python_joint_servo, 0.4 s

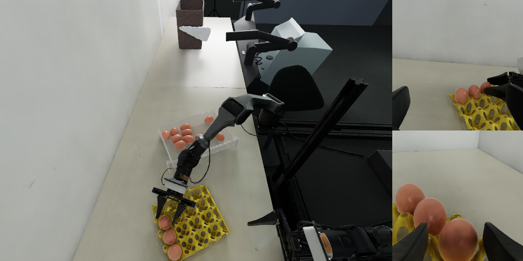R joints 40 153 -111 -63 -37 47, 440 207 67, 29 92 -28, 95 -30 0, 54. L joints 6 1 1 -2 10 -3, 185 309 224, 99 8 -12, 9 -99 5, 98. Camera 330 399 736, 3 -66 -75, -100 -5 0
right.servo_j([0.699, 2.664, -1.945, -1.093, -0.648, 0.829])
right.gripper.move(0.054)
left.servo_j([0.106, 0.020, 0.011, -0.028, 0.172, -0.044])
left.gripper.move(0.098)

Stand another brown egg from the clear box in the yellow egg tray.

right.servo_j([0.752, 2.388, -1.650, -0.851, -0.414, 0.630])
right.gripper.move(0.055)
